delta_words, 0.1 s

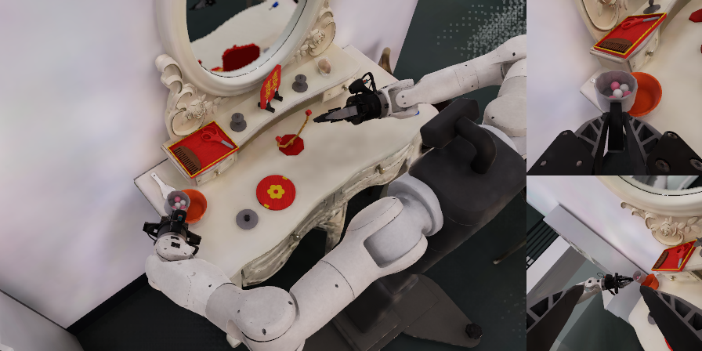R 164 946 759, -93 -9 -35, -28 80 53, 74. L -251 1104 537, -13 63 76, 93 34 -13, 16. Camera 1357, 0 85 52, 100 0 0

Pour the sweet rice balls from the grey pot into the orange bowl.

R right 0 open 1 L left 6 up 2 away 3 cw 1 tipleft 1 close 16
